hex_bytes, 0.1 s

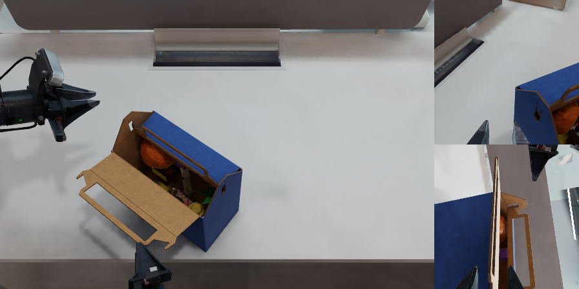R -124 634 193, -33 16 93, 17 -96 22, 26. L -240 591 475, 83 35 43, 46 0 -89, 20. Camera 867, -1 85 53, 100 1 0

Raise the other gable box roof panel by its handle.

800800800800800800B3D800800800800800800C6F
